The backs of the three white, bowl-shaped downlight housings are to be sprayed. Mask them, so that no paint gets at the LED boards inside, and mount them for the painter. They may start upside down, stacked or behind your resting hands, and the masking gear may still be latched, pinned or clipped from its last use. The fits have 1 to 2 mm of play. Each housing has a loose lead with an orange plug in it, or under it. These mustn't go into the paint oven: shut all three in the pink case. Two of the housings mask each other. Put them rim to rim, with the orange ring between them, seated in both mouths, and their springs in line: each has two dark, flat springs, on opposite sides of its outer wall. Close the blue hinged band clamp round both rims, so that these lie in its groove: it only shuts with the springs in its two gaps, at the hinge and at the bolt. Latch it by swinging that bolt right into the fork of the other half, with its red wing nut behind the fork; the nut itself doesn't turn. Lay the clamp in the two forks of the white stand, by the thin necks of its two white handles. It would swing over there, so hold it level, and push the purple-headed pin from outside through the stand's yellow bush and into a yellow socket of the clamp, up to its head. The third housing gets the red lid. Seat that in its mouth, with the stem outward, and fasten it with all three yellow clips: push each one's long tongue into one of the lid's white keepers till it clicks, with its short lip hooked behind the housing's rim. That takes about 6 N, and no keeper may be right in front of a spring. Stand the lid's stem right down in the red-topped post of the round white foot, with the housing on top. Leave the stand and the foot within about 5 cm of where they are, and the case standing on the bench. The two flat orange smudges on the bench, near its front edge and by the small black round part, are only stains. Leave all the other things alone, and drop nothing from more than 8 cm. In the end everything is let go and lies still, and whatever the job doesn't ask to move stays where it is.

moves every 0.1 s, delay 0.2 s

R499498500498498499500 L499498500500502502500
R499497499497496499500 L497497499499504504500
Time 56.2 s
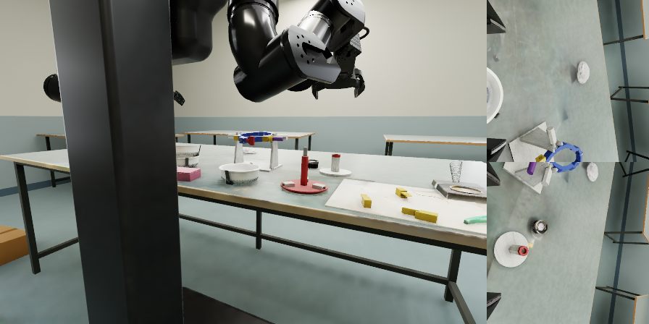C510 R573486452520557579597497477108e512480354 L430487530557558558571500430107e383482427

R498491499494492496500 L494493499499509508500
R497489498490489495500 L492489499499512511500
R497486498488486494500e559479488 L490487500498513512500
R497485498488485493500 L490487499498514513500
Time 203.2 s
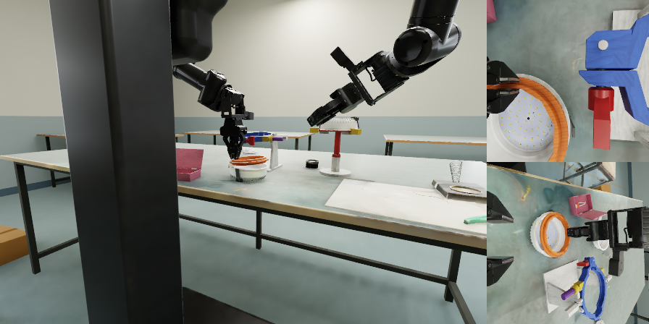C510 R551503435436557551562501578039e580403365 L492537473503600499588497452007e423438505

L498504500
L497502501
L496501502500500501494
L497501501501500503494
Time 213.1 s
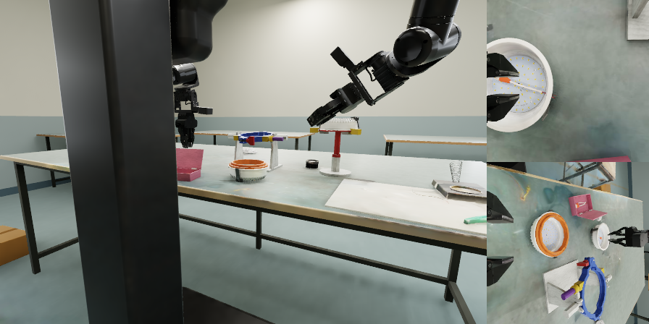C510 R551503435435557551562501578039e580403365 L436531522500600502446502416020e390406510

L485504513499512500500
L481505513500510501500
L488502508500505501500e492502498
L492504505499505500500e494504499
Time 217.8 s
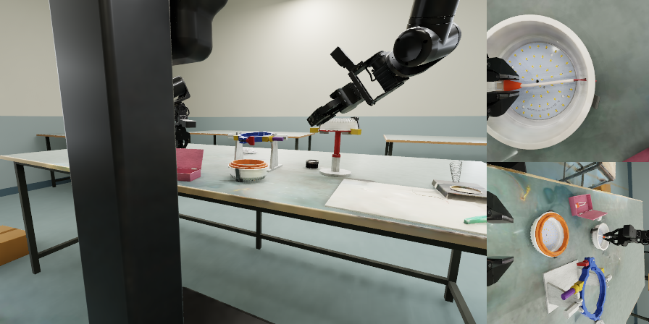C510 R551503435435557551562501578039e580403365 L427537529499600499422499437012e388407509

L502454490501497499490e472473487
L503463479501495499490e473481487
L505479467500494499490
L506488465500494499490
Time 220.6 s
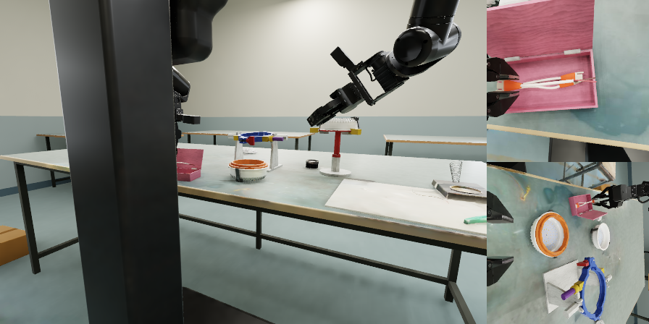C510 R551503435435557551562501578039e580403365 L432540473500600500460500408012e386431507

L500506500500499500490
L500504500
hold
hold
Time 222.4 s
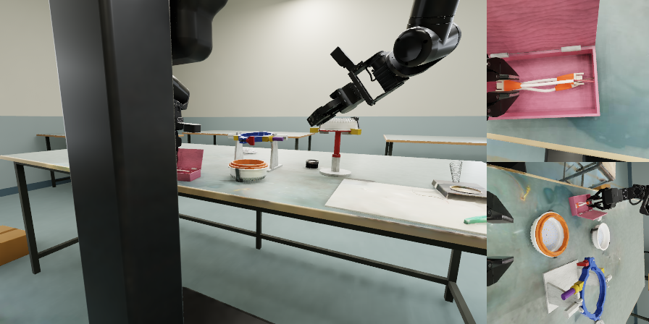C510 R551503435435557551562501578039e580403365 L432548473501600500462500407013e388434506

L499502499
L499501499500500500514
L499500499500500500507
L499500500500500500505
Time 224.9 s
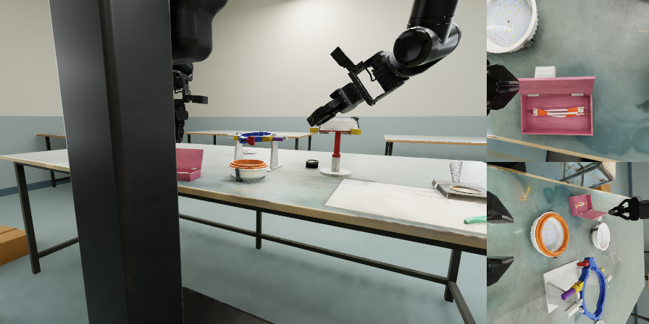C510 R551503435435557551562501578039e580403365 L437522489501600500467500406000e381417507

L504509515
L502508510
L502506507
L502505506499499501500
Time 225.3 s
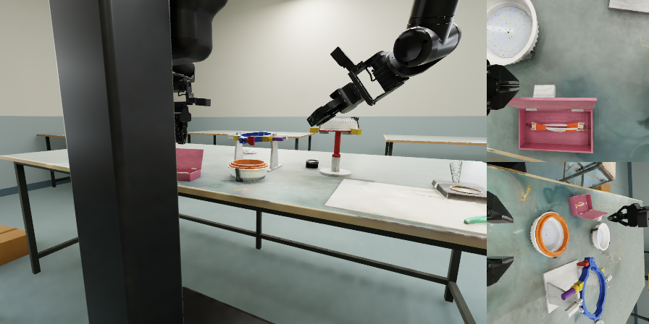C510 R551503435435557551562501578039e580403365 L439525494501600501468501405000e382417508

L501503504
L501503503
L501504502
L501505502
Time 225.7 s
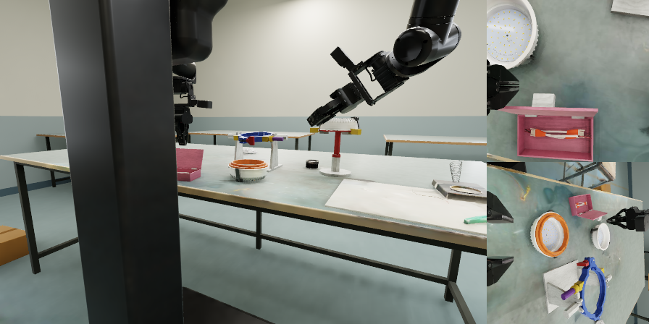C510 R551503435435557551562501578039e580403365 L439526496500600500469500405000e383417508

L500506502
L500506502
L500504501
hold
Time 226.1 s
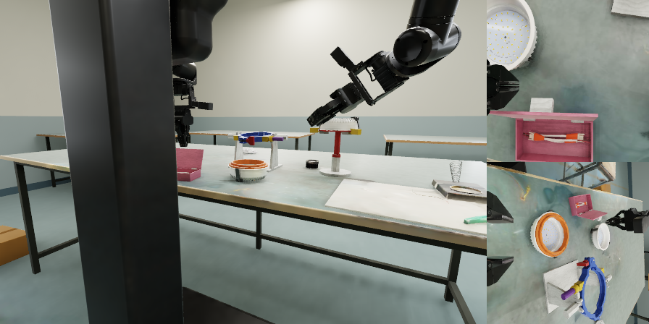C510 R551503435435557551562501578039e580403365 L440528497500600500469500405000e384418508

hold
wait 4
L500504499
L500509499
L499512496
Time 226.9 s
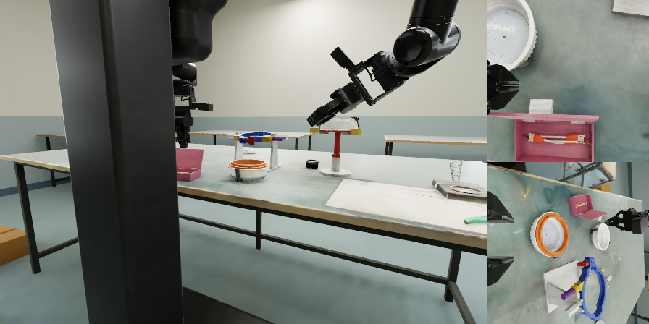C510 R551503435435557551562501578039e580403365 L440529497500600499469500405000e384419508

L497512492
L495504483
L492497476
L492496472
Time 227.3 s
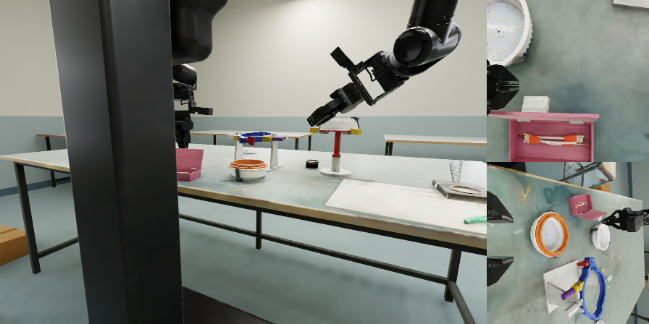C510 R551503435435557551562501578039e580403365 L439532494500600500469500405000e385421508

L491499470
L490505469
L490510471
L491515473
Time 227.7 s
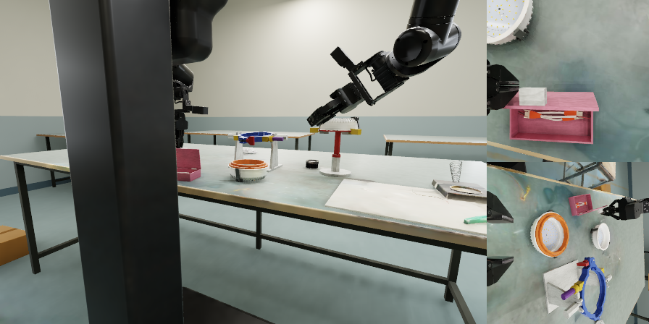C510 R551503435435557551562501578039e580403365 L435533481501600500469501405000e383425507

L492517477
L494513483
L495512489
L497512493
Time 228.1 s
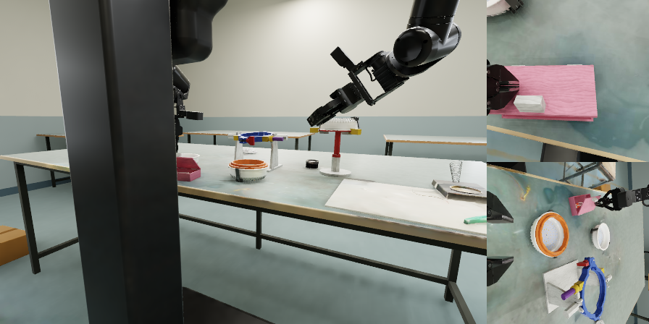C510 R551503435435557551562501578039e580403365 L433538474500600500469500405000e384430506

L497512494
L498508496
L499507497
L500507499
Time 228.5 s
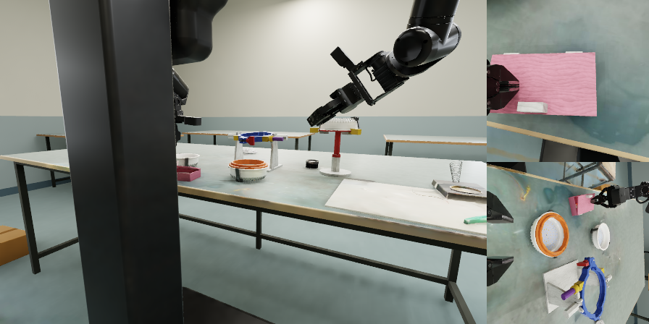C510 R551503435435557551562501578039e580403365 L432542471500600499469499405000e384433505

L499506500
L499505500
L499505499
L499505498
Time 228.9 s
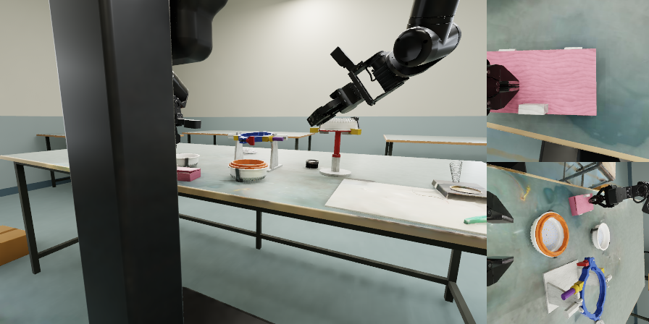C510 R551503435435557551562501578039e580403365 L432544471500600500469500405000e385434505

L499505499
L499503499
L499503499
L499503499
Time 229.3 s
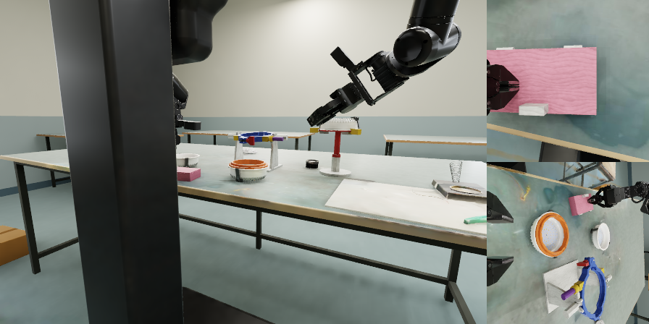C510 R551503435435557551562501578039e580403365 L432545471500600500468500405000e385434505

L499503499
L499503499
L499503499
L499503499
L499503499
L499503499
L499503499
L499503499
L499503499
L499503499
L499503499
L499503499
L499498499
L499493499
L499482503501499500500
L501473511502498499500
L502477525504496498532
L501484535505494498532
L500490529504495499525
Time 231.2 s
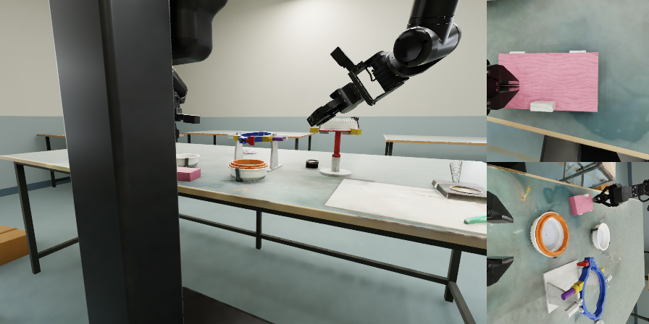C510 R551503435435557551562501578039e580403365 L431537474501600501471501404006e382430505

L500494531505495499508
L499496536505494499500
L499496539505493499500
L501496525504495499500
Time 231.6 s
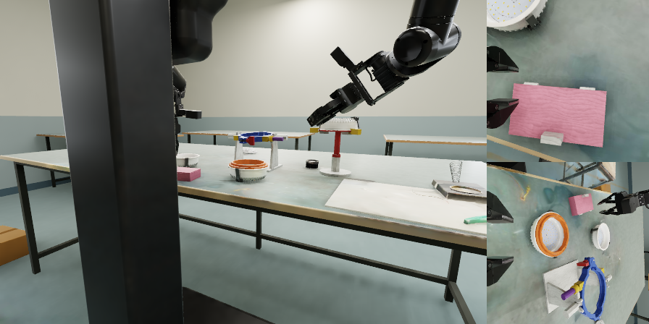C510 R551503435435557551562501578039e580403365 L430535488501600507480508402031e377426504

L501497521503496499500
L500497521503496499500
L499497524504496499500
L500497519503497499500
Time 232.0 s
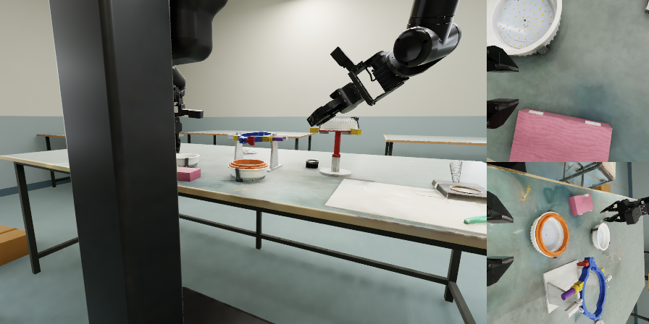C510 R551503435435557551562501578039e580403365 L430534495502599511485511402031e375424504

L500497515502497500500
L501497513
L501498509
L501498508502499499500
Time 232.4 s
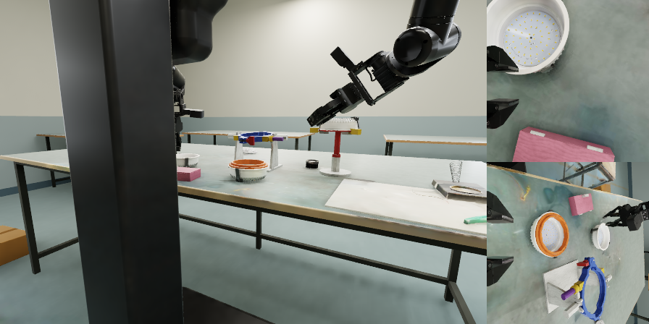C510 R551503435435557551562501578039e580403365 L430534501501599513488513402031e374423504

L500499507
L500498508
L500498507
L500498508501498500500
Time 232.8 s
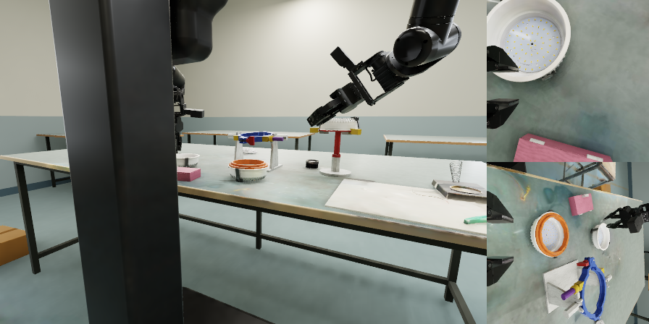C510 R551503435435557551562501578039e580403365 L430533503502599514489515402031e374423504

L499499507
L500499506
L500499504
L501498503
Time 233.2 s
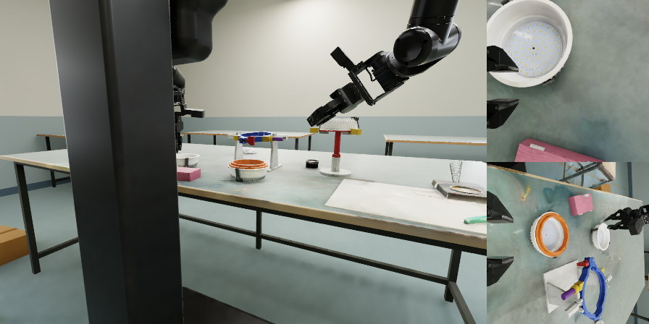C510 R551503435435557551562501578039e580403365 L430533505502599515490515402031e374422504

L500499502
L500499502
L500499502
L500499502
L500499502
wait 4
L500502500
L500505501
L500513501
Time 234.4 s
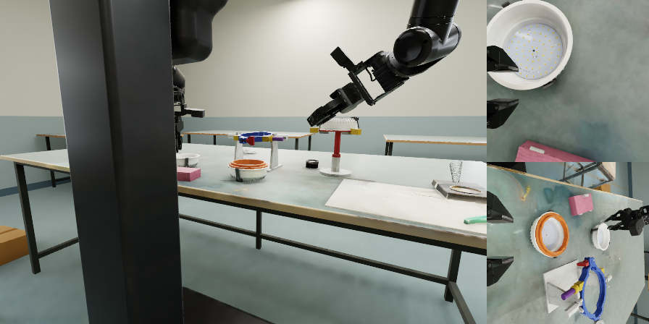C510 R551503435435557551562501578039e580403365 L430533506502599516491516402032e374423504

L499517499
L498514498
L498512498
L499511499
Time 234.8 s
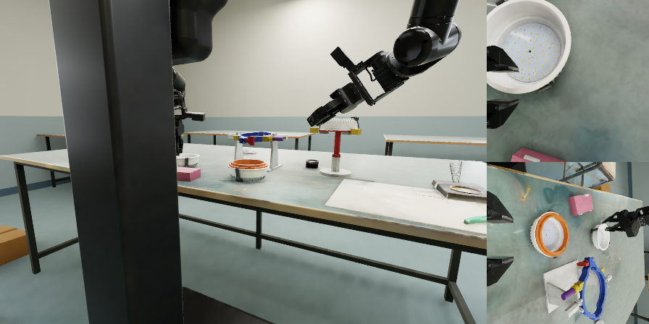C510 R551503435435557551562501578039e580403365 L431538507502599516491516402032e376424504

L498510498
L499509498
L499508498500501500500
L499506497
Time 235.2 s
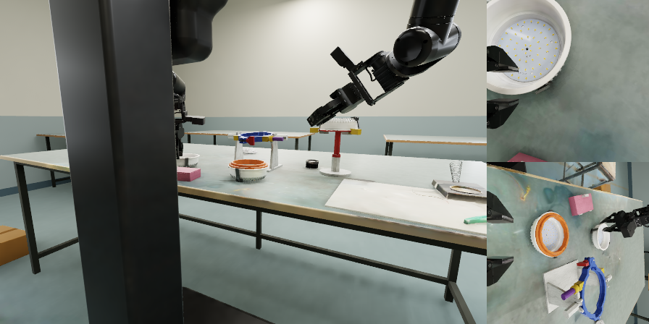C510 R551503435435557551562501578039e580403365 L430541508502599516491516402032e377426504

L498506497
L499506498
L499506498
L500504497499501500469
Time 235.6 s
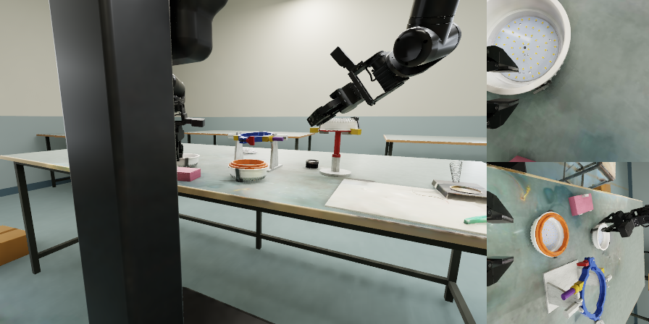C510 R551503435435557551562501578039e580403365 L430543508503599516491517402032e377426504

L499503497499501500469
L499502497500500501479
L499501499500500501493
L500501498500500500493
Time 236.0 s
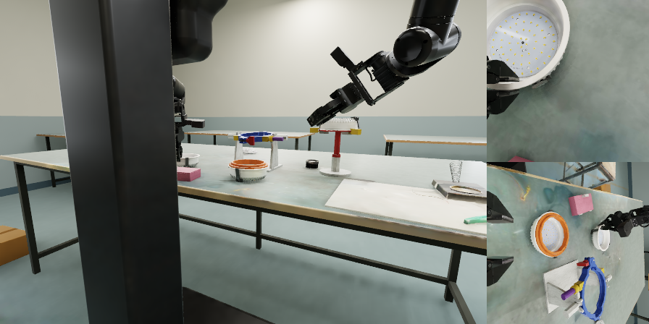C510 R551503435435557551562501578039e580403365 L430544508503599516490516402008e377427504

L500501498500500500493
hold
hold
hold
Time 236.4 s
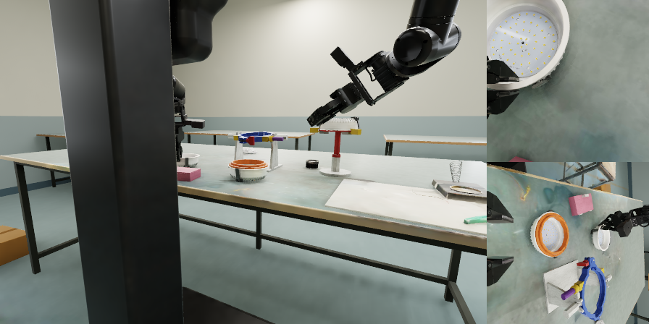C510 R551503435435557551562501578039e580403365 L430544508503599516490517402008e378427504

hold
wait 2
R498500500500501501500 L500494499
R497500501 L500487499
R492500503500501504500 L506476498495498498493
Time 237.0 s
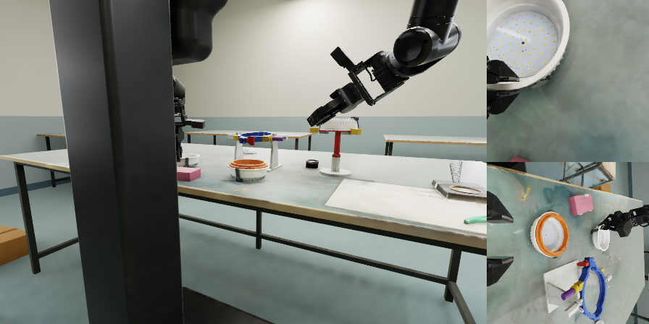C510 R551503435435557551563501578039e580404364 L430543507502599516490516402008e376426504

R489500504501502506500 L512469498492497495493
R487500505501503507500 L519470499490495493493
R486500505500502507500 L522475495487494492493
R486499506501502507500 L524477495486494491493
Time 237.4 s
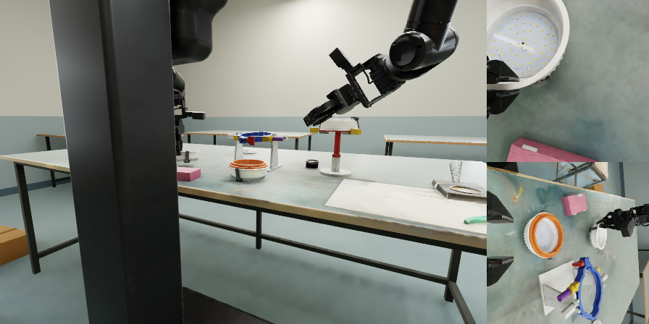C510 R547503437433551553564505576039e579408362 L434533503507600501496501400008e374422504

R486499506501503507500 L523477496485493491493
R486500505500503508500 L522478496485493491493
R486499505501502508500 L522478496486493491493
R486500505501503507500 L522478495486493492493
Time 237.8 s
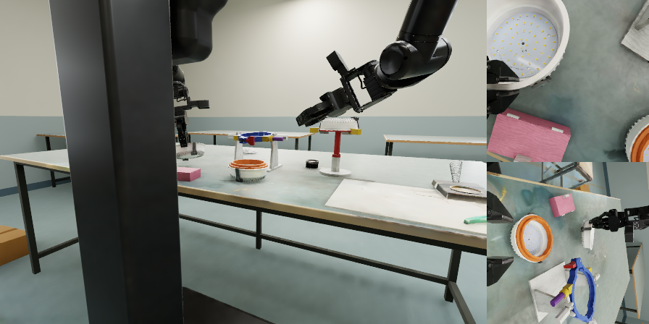C510 R542503439430545555566510575039e578412359 L442526499518596481503480402008e372419503

R486502503500502507500 L523478495485493492493
R485502502499501507500 L523479495485493491493
R486503503499502507500 L523479495485493491493
R486501504500502507500 L521479493484493492493
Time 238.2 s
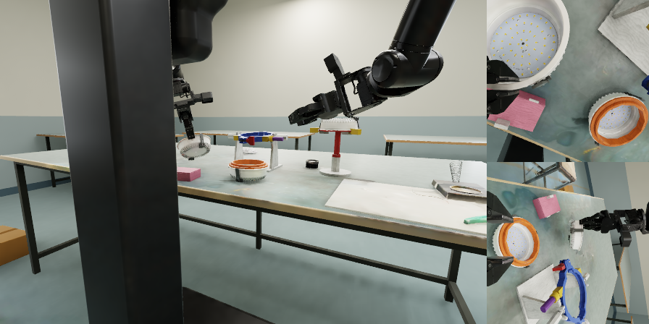C510 R537502441428537558567516573039e579416363 L451517495532587463509458410008e371418503

R486502503500502507500 L521480493484493492493
R487502503500502507500 L522480492485493492493
R486502503500502507500 L522480492485494492493
R486501504500502507500 L522479492484494492493
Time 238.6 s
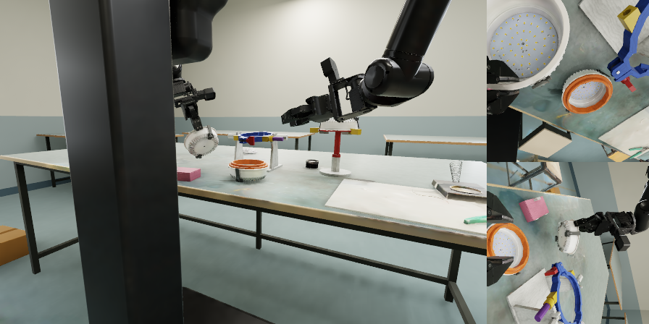C510 R531502444426528561567523570039e581419370 L461508491547570446512435425008e372419503

R486501504500502507500 L521480492484493492493
R487501504500502506500 L521480492484493491493
R487501504500501506500 L521480491484494491493
R487501504500502507500 L521480491484494492493
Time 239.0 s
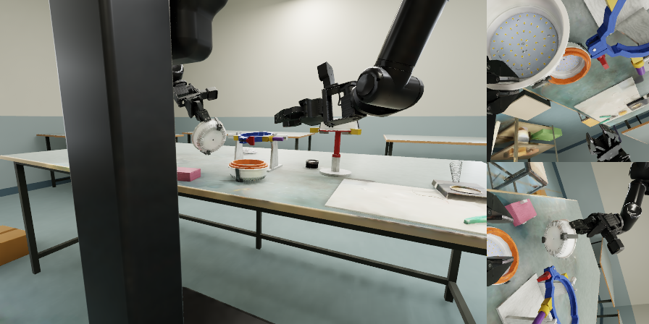C510 R526502446426521564567529569039e581423375 L469500487560550437509418444008e374421504

R486501504500502507500 L521480491484494492493
R486502504500502507500 L522479491484493492493
R487501505500502507500 L522479490484493492493
R486501504500502507500 L521479490484494491493
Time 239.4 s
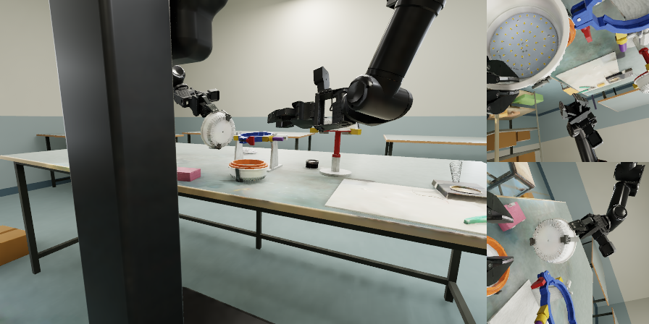C510 R521502448426513566566535567039e580427379 L478491483570527434504406465008e376425504

R486500504500502507500 L520480490483494491493
R487501504500502507500 L520481491484494492493
R489501504500502506500 L517483492486495493493
R491501502500501504500 L513486494490496494493
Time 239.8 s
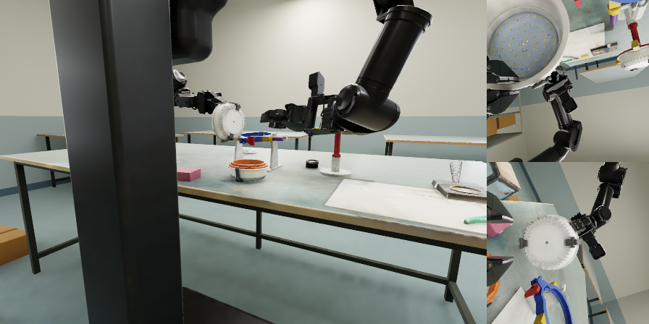C510 R515501450427506568564541565039e579432382 L486484479578504437495401488008e378429504

R493500502500501503500 L510489495492497496493
R495500502500501503500 L509489495493498496493
R495500502500501503500 L509489495494498496493
R496501502 L507491496494498496493
